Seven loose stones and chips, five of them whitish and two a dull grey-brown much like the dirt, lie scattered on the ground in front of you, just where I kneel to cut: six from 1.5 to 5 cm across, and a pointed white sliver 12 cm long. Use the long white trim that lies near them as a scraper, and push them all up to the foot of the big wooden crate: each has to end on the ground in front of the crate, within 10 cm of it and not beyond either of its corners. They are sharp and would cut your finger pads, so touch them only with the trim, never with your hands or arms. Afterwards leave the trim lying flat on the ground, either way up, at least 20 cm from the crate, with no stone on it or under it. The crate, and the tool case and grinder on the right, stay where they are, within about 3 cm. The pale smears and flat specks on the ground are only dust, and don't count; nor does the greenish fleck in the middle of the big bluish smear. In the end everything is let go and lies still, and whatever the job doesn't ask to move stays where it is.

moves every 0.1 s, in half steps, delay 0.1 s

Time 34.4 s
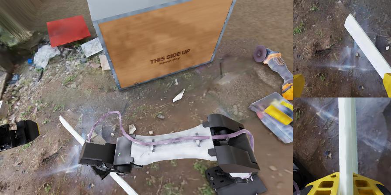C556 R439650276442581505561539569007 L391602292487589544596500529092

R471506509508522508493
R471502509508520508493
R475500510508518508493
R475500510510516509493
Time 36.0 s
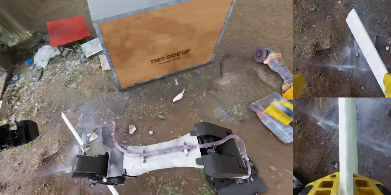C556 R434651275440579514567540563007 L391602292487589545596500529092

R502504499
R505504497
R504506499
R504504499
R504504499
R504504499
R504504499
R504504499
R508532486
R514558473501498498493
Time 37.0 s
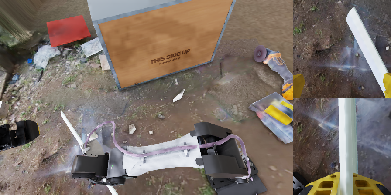C556 R433652275439578515567540563007 L391602292487589545596500529092

R514562471
R508556479500498500493
R497548495
R500546506499502502493
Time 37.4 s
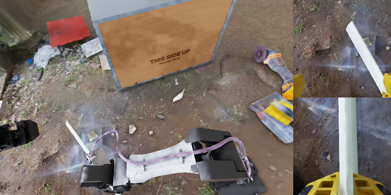C556 R437662270442580513566537565007 L391602292487589545596500529092

R506550508501502496493
R526536528503504490493
R549528549502506484493
R573538558504506478493
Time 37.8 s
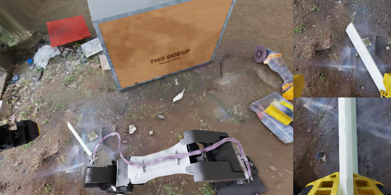C556 R437666271441580512565539565007 L391602292487589545596500529092

R595548570506506471493
R590548564508506469493
R593548561508504469493
R596546558506504471493
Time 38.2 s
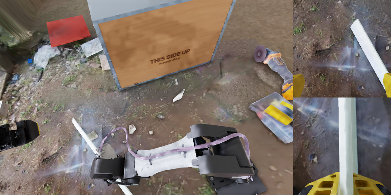C556 R442665276440579513565539565007 L391602292487589545596500529092

R607546563506504471493
R612546566504504470493
R614544567504504470493
R615544565504504472493
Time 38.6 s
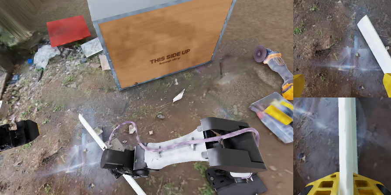C556 R450666283440579513566539565008 L391602292487589545596500529092

R615544563502502471493
R618542561501502473493
R618542560499500473493
R619542558499500473493
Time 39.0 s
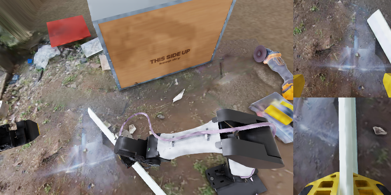C556 R461665292440579514566539565008 L391602292487589545596500529092

R616542555499498475493
R616540553497498474493
R615540550497496474493
R616540546495496474493
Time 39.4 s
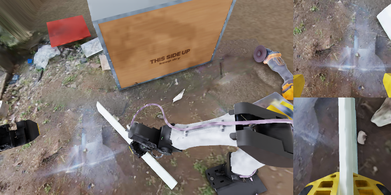C556 R471665301440579513565538565008 L391602292487589545596500529092

R618542539493494473493
R622544531491494473493
R623542530489492472493
R624542526488490474493
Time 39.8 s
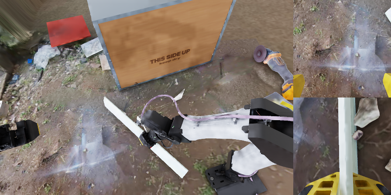C556 R481665309440579511563538567007 L391602292487589545596500529092

R620540525488488476493
R615538519487484478493
R604530529491482479493
R592522536494478484493
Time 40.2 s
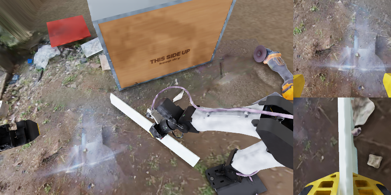C556 R492665317439579507559539571008 L391602292487589545596500529092

R593524538495476482493
R593526538493474481493
R587524538492470483493
R587522538494468484493
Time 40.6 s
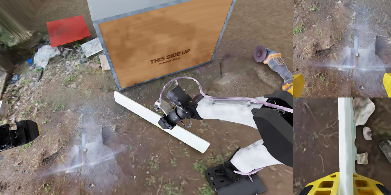C556 R501665326440580501551537578008 L391602292487589545596500529092

R584518542496466484493
R583516546500466485493
R577514550500464485493
R574512554501462488493
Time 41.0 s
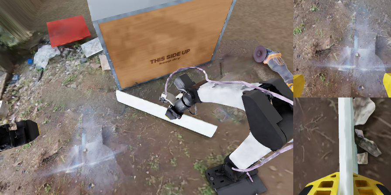C556 R510665337441580494538534586008 L391602292487589545596500529092

R569510558503460488493
R567510560505460491493
R564510561507460489493
R563512565509460488493
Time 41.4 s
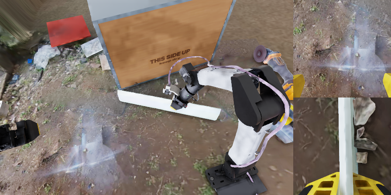C556 R516665349443581486523531592007 L391602292487589545596500529092

R552512545509470490493
R551514547511470491493
R551514556515468492493
R551514572519466493493
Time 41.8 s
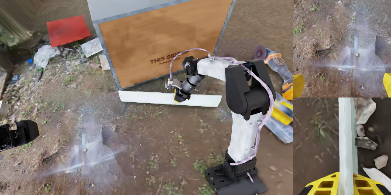C556 R521665359447583484509525596008 L391602292487589545596500529092

R550516576521464493493
R548516575524462496493
R543518576526462497493
R541520571525464499493
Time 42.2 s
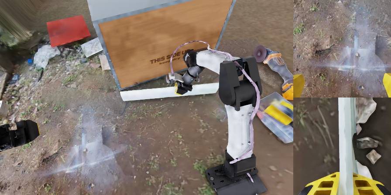C556 R524665371450585485492512599008 L391602292487589545596500529092

R538522566525466501493
R536522566524468503493
R533524567524470504493
R524520527505482504493
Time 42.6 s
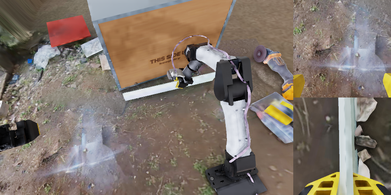C556 R526666383450586490475497597007 L391602292487589545596500529092

R517518484485494502493
R507500452491498504493
R499482435505498505493
R503476422505498505493
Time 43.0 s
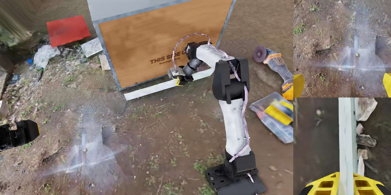C556 R526666383449586494472490595008 L391602292487589545596500529092

R509468424
R506464450
R503462459500500506493
R502462461500500506493
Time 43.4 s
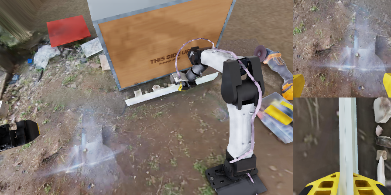C556 R528665375450586494471489595007 L391602292487589545596500529092

R502462461498500508493
R501462465498500508493
R501464465496500507493
R502466463496500507493
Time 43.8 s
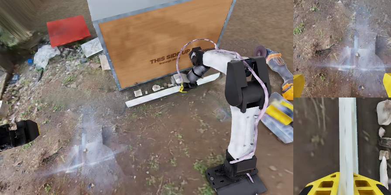C556 R529664372450586496471487595007 L391602292487589545596500529092

R502466463494502507493
R500470469494502507493
R499472475494502507493
R498474477493502509493
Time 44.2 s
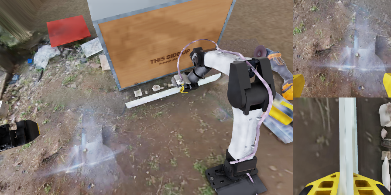C556 R529662370449586497471486595007 L391602292487589545596500529092

R498476477492500508493
R499474475492500508493
R496474476492500508493
R496474476492502506493
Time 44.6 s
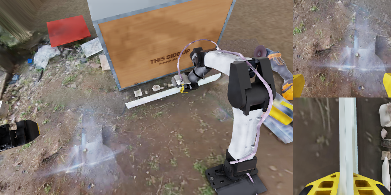C556 R529662370450586497471486595007 L391602292487589545596500529092

R497480481494502507493
R495490486494500507493
R498500491495500505493
R499506496
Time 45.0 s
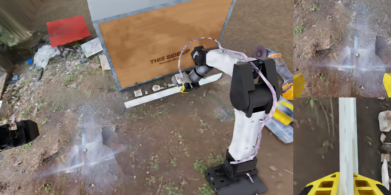C556 R529659367447585495471487595007 L391602292487589545596500529092

R502506501
R501506502
R501508502
R499508502
R499508502
R499506502
R499506502
R499506502
R499506502
R481502503512502503493
R462498504525502507493
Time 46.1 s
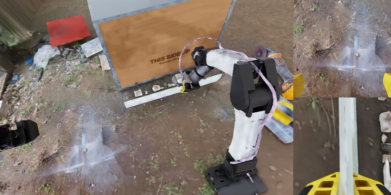C556 R529659367446584495472487595007 L391602292487589545596500529092

R450490486539504511493
R438466477552504514493
R435452472560504515493
R436452476564508516493
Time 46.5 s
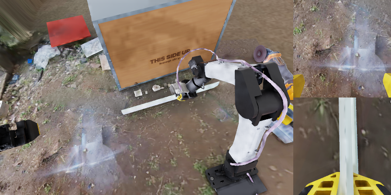C556 R522663357443582504472476593007 L391602292487589545596500529092

R454460500551508512493
R456468500547512511493
R452468501549512511493
R460472495545512510493
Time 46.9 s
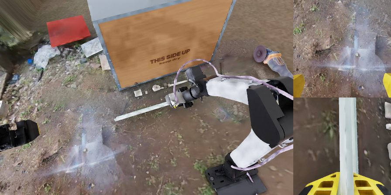C556 R516663348440578518474460588007 L391602292487589545596500529092

R449466488544510512493
R443464495546514515493
R446464493544514514493
R439466487543512516493
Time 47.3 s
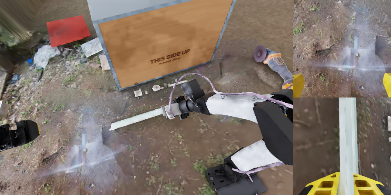C556 R509666338438574525473450583007 L391602292487589545596500529092

R440464492546514521493
R445460497544514520493
R457470499538512519493
R467472507535512518493
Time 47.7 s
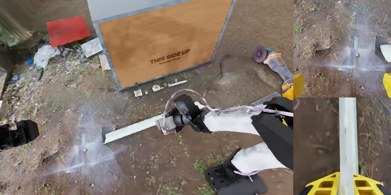C556 R502670329436570531473442577007 L391602292487589545596500529092

R473478507531510517493
R478484506525508513493
R478484511522508512493
R483478516520508512493
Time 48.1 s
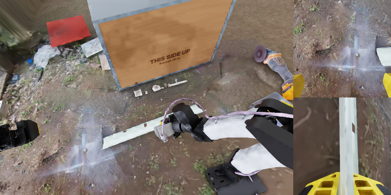C556 R500672325434567534474437573007 L391602292487589545596500529092

R488482515518508509493
R492486514516508509493
R491490510517506507493
R494492507515506506493
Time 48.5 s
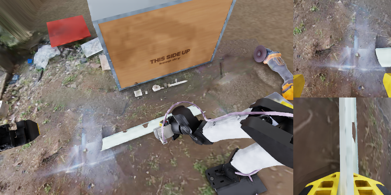C556 R500673325433565536475434571007 L391602292487589545596500529092

R495496505513506506493
R496500501511504505493
R496500501509504505493
R498498501508504502493
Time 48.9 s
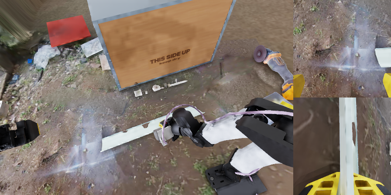C556 R499673324432562539476431568007 L391602292487589545596500529092

R498498501506504502493
R498498501504504501493
R499498502504504501493
hold
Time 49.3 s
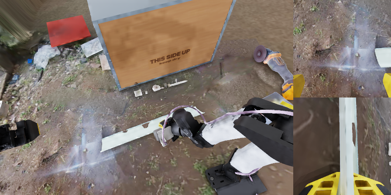C556 R499673324432562539476431568007 L391602292487589545596500529092

hold
R501496502
R501496504
R501498504
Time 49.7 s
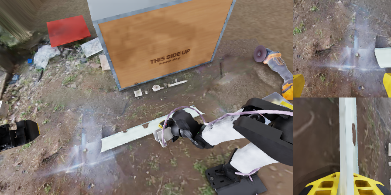C556 R499674324432561540476430567007 L391602292487589545596500529092

R501498504
R501498504
R501498504
R501498504
R501496504499502502508
R501496502
R501496502500502500514
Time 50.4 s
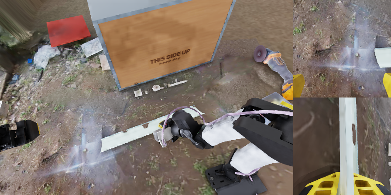C556 R499674324432561540476430567008 L391602292487589545596500529092

R501496502500502500505
R504494501502500501508
R502488499
R508480494503498503508
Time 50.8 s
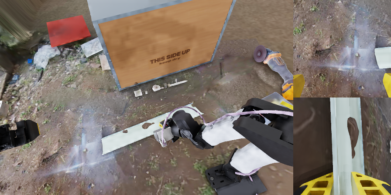C556 R500674324434563541477431569020 L391602292487589545596500529092

R511474491
R518468486503498503506
R526468482
R535470479
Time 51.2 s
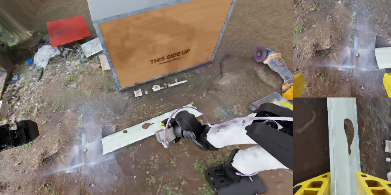C556 R502670322432560542478429567027 L391602292487589545596500529092

R540470476
R540464474497496497508
R539456471495494495508
R538444467496492493514
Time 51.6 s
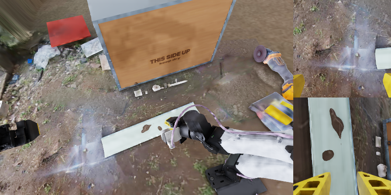C556 R508661320431557545483427566035 L391602292487589545596500529092

R537436464492492490511
R529412471492490492521
R523398475492492492515
R517434478492492490508
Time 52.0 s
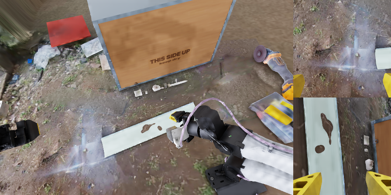C556 R512645318431556546483426565059 L391602292487589545596500529092

R513478477491490489500
R510512478491490489500
R507512483494492492500
R501498490499492498500
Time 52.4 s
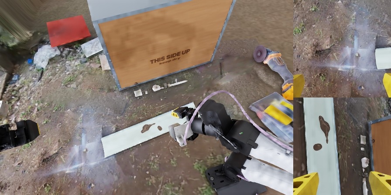C556 R514643316433560543480429568060 L391602292487589545596500529092

R498492493501492498500
R495492496500494500500
R494488498
R495486503
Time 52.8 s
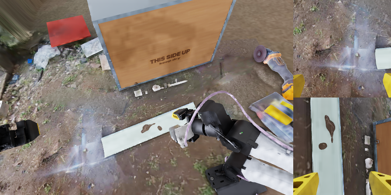C556 R514643315433562541477430568060 L391602292487589545596500529092

R497488503
R498494501
R499498502
R500500500
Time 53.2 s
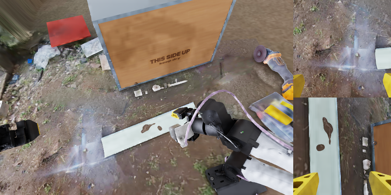C556 R514642315432561541478429567060 L391602292487589545596500529092

hold
hold
hold
hold
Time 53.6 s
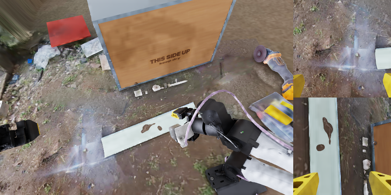C556 R514642315432561541478429567060 L391602292487589545596500529092

hold
hold
hold
hold
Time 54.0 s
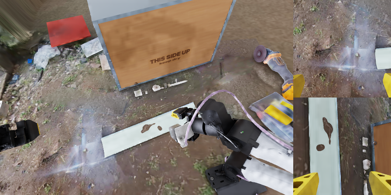C556 R514642315432561541478429567060 L391602292487589545596500529092

hold
hold
hold
